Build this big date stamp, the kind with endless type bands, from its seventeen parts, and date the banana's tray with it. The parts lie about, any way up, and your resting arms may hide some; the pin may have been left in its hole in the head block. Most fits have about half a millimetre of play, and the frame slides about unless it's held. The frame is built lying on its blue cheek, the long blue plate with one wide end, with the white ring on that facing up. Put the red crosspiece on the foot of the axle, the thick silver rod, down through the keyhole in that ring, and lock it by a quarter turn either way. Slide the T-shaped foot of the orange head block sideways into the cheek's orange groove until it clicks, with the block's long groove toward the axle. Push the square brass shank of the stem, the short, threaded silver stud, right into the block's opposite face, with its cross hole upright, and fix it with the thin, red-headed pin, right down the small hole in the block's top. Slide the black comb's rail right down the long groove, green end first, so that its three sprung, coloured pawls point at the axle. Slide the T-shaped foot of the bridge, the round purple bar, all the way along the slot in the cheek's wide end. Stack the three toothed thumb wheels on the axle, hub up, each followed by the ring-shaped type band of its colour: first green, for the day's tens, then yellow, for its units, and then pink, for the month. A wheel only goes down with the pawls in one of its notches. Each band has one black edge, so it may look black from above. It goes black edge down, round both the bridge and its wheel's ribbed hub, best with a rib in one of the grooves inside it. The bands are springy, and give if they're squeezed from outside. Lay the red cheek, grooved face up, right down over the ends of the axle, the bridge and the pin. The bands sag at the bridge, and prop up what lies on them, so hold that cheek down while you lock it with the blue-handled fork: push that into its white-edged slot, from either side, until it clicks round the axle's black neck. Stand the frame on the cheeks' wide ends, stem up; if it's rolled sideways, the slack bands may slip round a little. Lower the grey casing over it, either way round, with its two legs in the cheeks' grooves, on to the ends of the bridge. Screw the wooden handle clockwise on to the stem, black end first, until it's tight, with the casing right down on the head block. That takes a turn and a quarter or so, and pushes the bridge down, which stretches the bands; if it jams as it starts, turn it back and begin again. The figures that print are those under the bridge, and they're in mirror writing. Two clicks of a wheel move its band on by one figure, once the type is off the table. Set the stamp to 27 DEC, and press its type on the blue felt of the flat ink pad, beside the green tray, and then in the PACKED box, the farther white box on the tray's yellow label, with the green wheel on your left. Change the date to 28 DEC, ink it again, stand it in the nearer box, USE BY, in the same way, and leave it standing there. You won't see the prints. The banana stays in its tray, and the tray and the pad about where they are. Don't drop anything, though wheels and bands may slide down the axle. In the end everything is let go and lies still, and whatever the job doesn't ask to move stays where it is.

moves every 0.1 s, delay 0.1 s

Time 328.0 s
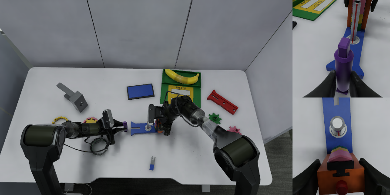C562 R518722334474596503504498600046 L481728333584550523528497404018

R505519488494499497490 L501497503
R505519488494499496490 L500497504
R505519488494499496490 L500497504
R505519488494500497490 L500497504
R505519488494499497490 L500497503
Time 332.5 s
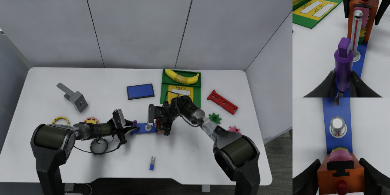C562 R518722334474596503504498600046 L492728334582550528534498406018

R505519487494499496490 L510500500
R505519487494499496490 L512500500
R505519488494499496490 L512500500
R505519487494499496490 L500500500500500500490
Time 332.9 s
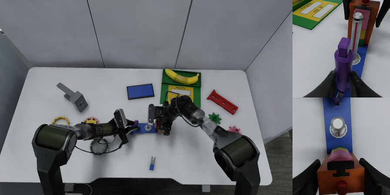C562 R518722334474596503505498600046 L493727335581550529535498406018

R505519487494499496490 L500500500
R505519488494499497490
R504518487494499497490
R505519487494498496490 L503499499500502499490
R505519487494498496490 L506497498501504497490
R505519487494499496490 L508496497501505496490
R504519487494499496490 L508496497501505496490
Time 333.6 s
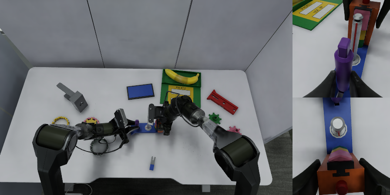C562 R518722334474596503505498600046 L494727335582550528534498406018

R504519488494499497490 L509496497501504498490
R505519487494498497490 L510496498500503498490
R505519487494498496490 L509497498
R505519487494499496490 L508497498
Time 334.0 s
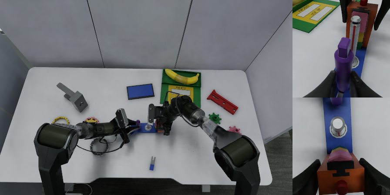C562 R518722334474596503505498600046 L495727335583549527532498405018

R505519487494499496490 L506497498
R504519487494499496490 L506497498
R505519487494499496490 L506497498
R505519487494499496490 L506497498
R504519487494498496490 L506497498
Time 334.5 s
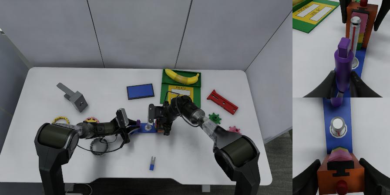C562 R518722334474596503505498600046 L495727335583549527532497405018

R505519487494498496490 L506497498
R505519488494498496490 L506497498
R504516490495499497490 L504498498500501499490
R503513492496498498490 L502500498
R501509495497498498490 L500501499500500500490
R500506498498497499490 L499502499
R499504500498497499490 L499502499500500501514
R498502502499497500490 L499502499500500501514
R499502501499498500527 L499502499500500500512
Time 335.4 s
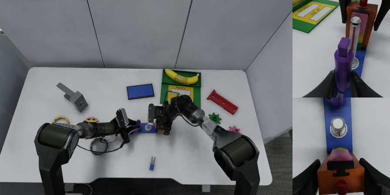C562 R518722334474597502504499600046 L496727335583549526532497405024

R500503499499498500527 L497503500
R500503499499499499523 L496503500
R500501499499499500505 L495503501
L495503501
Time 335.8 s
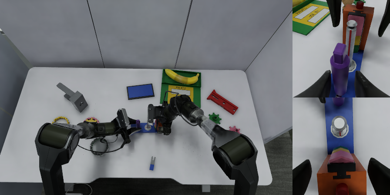C562 R518723334474597501502500600072 L496727334584548526531497405030

L496503500
L497503500
L495501498
L493498497
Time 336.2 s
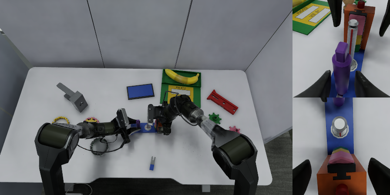C562 R518723334474597501502499600072 L496727335584548526531497405030

R502496500 L484492493
R503492500 L476485490
R504483500 L469478492501499501500
R506474500 L466475494502498502500
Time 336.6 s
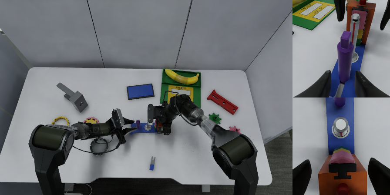C562 R518723334474597500501501600072 L489725334582549528533498406030

R515467499501505499500 L468474509505492504500
R524464498500509498500 L469475522507486506500
R544475493499520497493 L462470539510476509500
R560488487497529495493 L453465551512468511500
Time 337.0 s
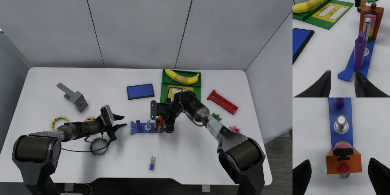C562 R521713333474597501506501600071 L479717338577551539542506409030

R571500484496538495492 L442457551511461511500
R574504486498542495500 L434452547510458511500
R567505493501542496495 L430446531505456507500
R560505498502540497500 L428444517501456503500
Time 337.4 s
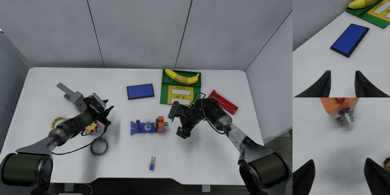C562 R543712326481598503544506590062 L460705353547553571573522435030

R557508507503541498495 L431445496497456497500
R558510513504544498500 L435447481495455493500
R558514523505546499494 L441451465493455488500
R558516529506546499495 L447454454493456485500
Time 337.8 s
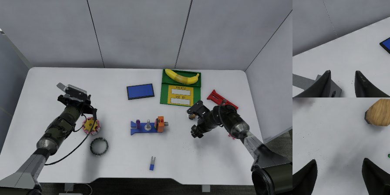C562 R562715327488599512580503560056 L437689352508556583595521477030

R555517535506542500494 L465465445491463481500
R552519537506539501500 L480474440489470479500
R542515533506531501500 L503483435486480475500
R534511529506525500500 L518488431485486472500
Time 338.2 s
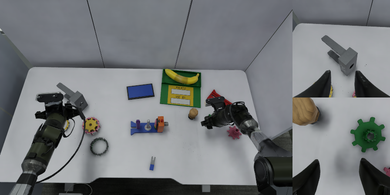C562 R581722337496598521599501513049 L425678332485568572598500520030

R524506522505517500500 L528491439486493474500
R518504516504512500500 L531493449489498477500
R512502511503506499500 L525493466493501484500
R507500507502503499500 L518493479496501489500
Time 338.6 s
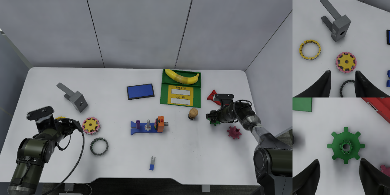C562 R587724342499597523600501498049 L432677315498579561594480528030

R505499505 L510493490499501494500
R504499504 L505493496
R504499503 L502493499
R504500502 L501493500
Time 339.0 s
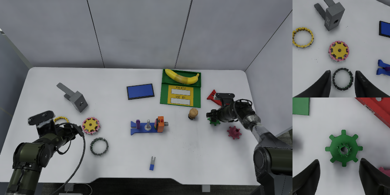C562 R587724343500597524600501497049 L435677311505581558593475528030

R504500502 L500493500
R502500502 L500494500
L500495500
L500497500
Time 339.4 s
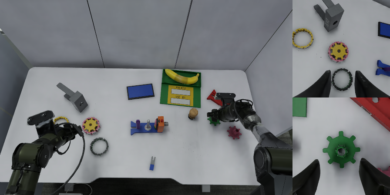C562 R588724343501597525600500496049 L436675311505581559593474527030

hold
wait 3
R500503500
R500506501
R501512503
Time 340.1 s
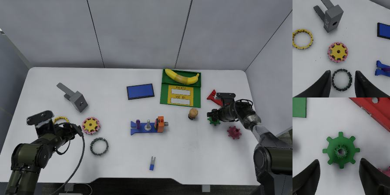C562 R588724344501597525600500496049 L436675311505580559593474527030

R501515503
R501516504
R501511502
R501509502
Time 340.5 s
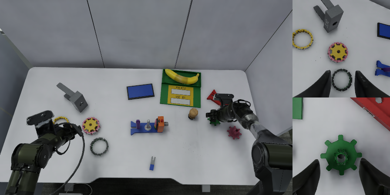C562 R588729345501597525600500496049 L436675311505580559593474527030

R501508502
R501508502
R501508502
R501508503
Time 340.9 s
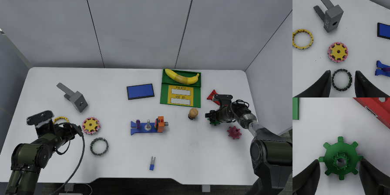C562 R588732345501597525600500496049 L436675311505580559593474527030

R501508503
R501505502
R500502502
R500499501501500500460
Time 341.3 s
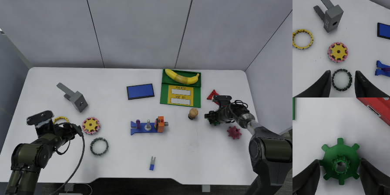C562 R589734346501597524600500496049 L436675311505580559593474527030

R501499501501500500460
R501499501501499500466
R500499500500499500479
R500499500500500500479
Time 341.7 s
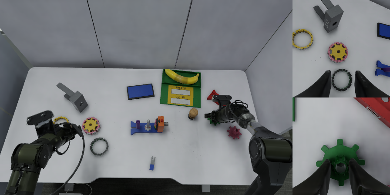C562 R589734346501597525600500496023 L436675311505580559593474527030

R500500500500500500479
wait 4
R500497500
R500494499
R499484500
R498474501
R490462508503496500490
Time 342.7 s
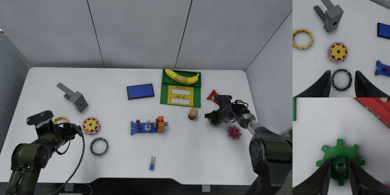C562 R589732346501597525600500496023 L436675311505580559593474527030

R483454514506493500490
R464450521508486500490
R448448525509480499490
R432451522508474499490
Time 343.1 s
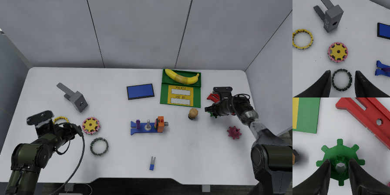C562 R583719352499595531600499505023 L436675311505580559593474527030

R423454517507471499490
R417460506505469499490
R414465499503468499490
R419475489501469498490
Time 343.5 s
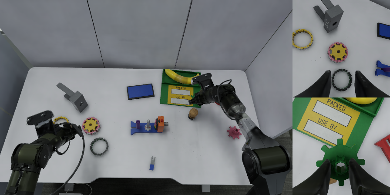C562 R559704359489592538593496536023 L436675311505580559593474527030

R424482483499470498490
R425489473497469497490
R422492466496467496490
R426498457495467496490
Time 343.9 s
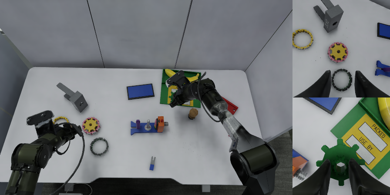C562 R534698356479592532575494566023 L436675311505580559593474527030

R432503452493469495490
R450510453492474495490
R463515457492479495490
R478517467493486496490
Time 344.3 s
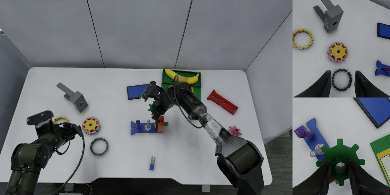C562 R511700341475595517547497588023 L436675311505580559593474527030

R486517476494491497490
R492515484496496498490
R495514489497498498490
R495510492
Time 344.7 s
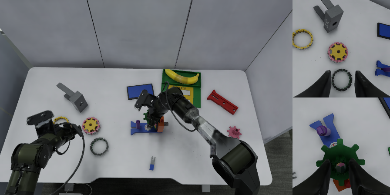C562 R509704336477597512541499591023 L436675311505580559593474527030

R496507496
R497505497
R497503497
R497503497
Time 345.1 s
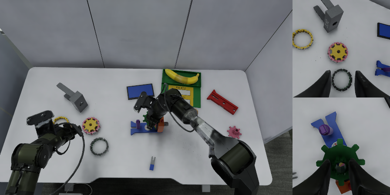C562 R508706335477597511541500591023 L436675311505580559593474527030

R497502497
R497502497
R498502497
R498501498
hold
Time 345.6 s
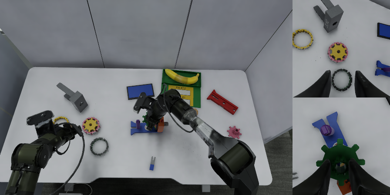C562 R508706335477597510540500592023 L436675311505580559593474527030

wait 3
R498502500
R496504499
R495504499
R497504499
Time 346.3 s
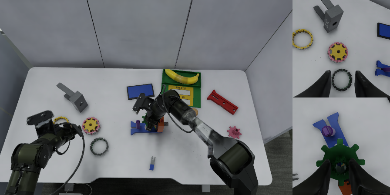C562 R507707334477597510540500592023 L436675311505580559593474527030

R499505500
R500505500
R500506500
R500506500
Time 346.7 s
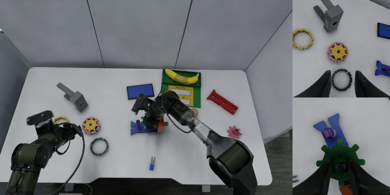C562 R506708334477597510540500592023 L436675311505580559593474527030

R500506500
R501507500
R501508500
R501508500
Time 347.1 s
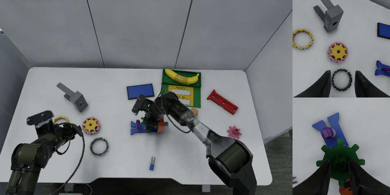C562 R506710334477597510541500591023 L436675311505580559593474527030

R500508500
R500509500
R501508501
R501509500
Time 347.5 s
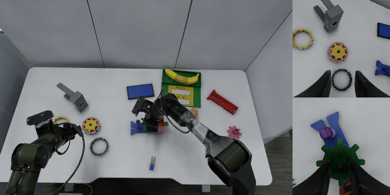C562 R506713334477597510541500591023 L436675311505580559593474527030

R501509500
R501508500
R501509500
R501509500
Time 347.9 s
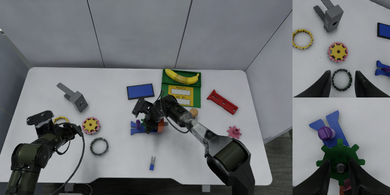C562 R506715334477597510541500591023 L436675311505580559593474527030

R501508500
R501508500
R501509500
R501508500
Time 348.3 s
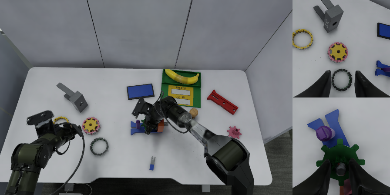C562 R506718334477597510541500591023 L436675311505580559593474527030

R501506500
R501503500
hold
hold
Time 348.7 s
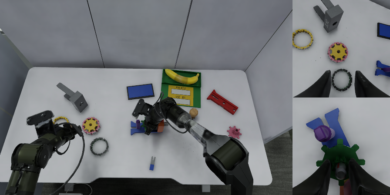C562 R506719334477597510541500591023 L436675311505580559593474527030

hold
hold
R501501501500500500514 L500503501499502503500
R501500501500500500512 L500506502499505506500
R500500500500500500510 L500514504497513513500
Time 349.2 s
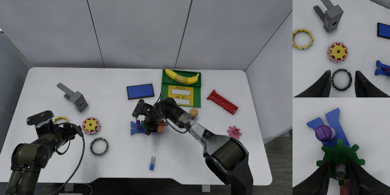C562 R506719334477597510540500591028 L436675311505580559593475527030

L500522506495521520500
R501496500 L501529508493528526500
R502492500 L501533508492532529500
R506481499 L503533508493535530500
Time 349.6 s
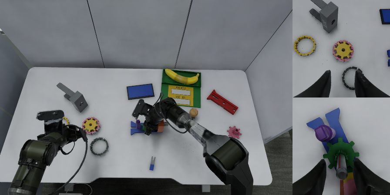C562 R506719334477597510540500592033 L436680312502583555600494505030

R509471498 L504532508493536530500
R520459500502503501500 L505531508493537530500
R530452503504505502500 L506530507493537529500
R548448505507509502500 L508529506493538529500
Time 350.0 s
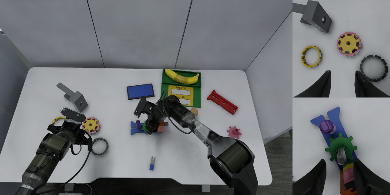C562 R509712333477597511541500591033 L437690315495587549591524466030

R561448506508512502500 L509529505493539528500
R577446501510515501500 L510528504493539527500
R587444496512517501500 L511527503493539526500
R588448486513518501500 L513528502493542527500
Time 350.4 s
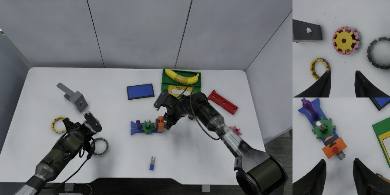C562 R528694334475594523553493584033 L440697317489588546558543431030

R584454480513518500500 L515529501493545528500
R579463472513518500500 L515529499493545528500
R577467468514518499500 L516527498493544526500
R572474462514518498500 L516526497493542525500
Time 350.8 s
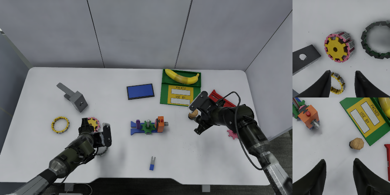C562 R555679326481589540569483570033 L445705318486587546506548412030

R566479460514518497500 L516525496493542524500
R554486463512516497500 L516525494493542524500
R545491467511514497500 L516525492493542523500
R531494476508510498500 L516525491493542523500
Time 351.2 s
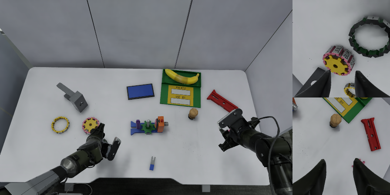C562 R575673313492583555580473553033 L452712317485587547456537418030

R521496484506507498500 L516525489492542523500
R511496493504504498500 L515524488493541522500
R506497497502502499500 L514523488493539521500
R504497500 L511521488494533517500
